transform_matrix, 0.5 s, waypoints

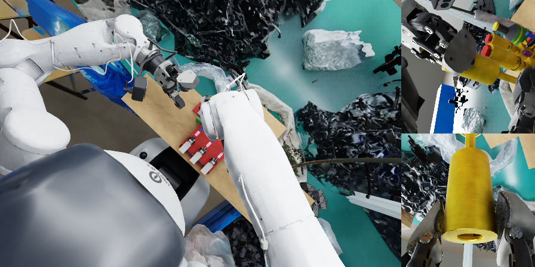R 375 31 371, 20 22 -95, -86 51 -6, 50. L 329 99 388, -4 -100 -4, -45 5 -89, 99. Camera 241 -31 985, 6 6 -100, 69 -73 0
right matrix: -0.475 -0.858 0.197 0.375 -0.830 0.511 0.223 0.031 -0.292 -0.058 -0.955 0.371; gripper: 0.050
left matrix: -0.894 -0.447 -0.038 0.329 0.015 0.054 -0.998 0.099 0.449 -0.893 -0.041 0.388; gripper: 0.099

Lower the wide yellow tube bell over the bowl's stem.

right matrix: -0.477 -0.858 0.192 0.377 -0.832 0.511 0.217 0.030 -0.284 -0.056 -0.957 0.328; gripper: 0.008
left matrix: -0.893 -0.449 -0.037 0.329 0.015 0.053 -0.999 0.099 0.450 -0.892 -0.040 0.388; gripper: 0.100
